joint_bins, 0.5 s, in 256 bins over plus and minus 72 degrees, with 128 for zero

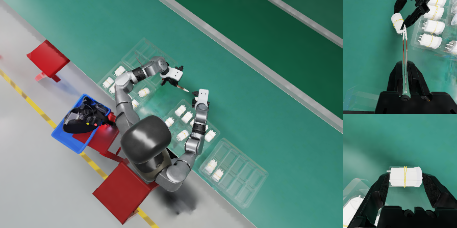R joints -66 2 25 39 19 58 9, 375 70 39, 45 45 -78, 69 -72 -1, 55. L joints -48 71 -31 12 -24 28 -73, 312 197 112, 21 -55 -81, -93 -37 1, 7. Camera 50 -86 1009, 15 19 -97, 78 -63 0

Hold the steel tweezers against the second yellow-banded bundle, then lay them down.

127 128 127 125 129 131 128 238 128 128 128 128 128 128 128 0
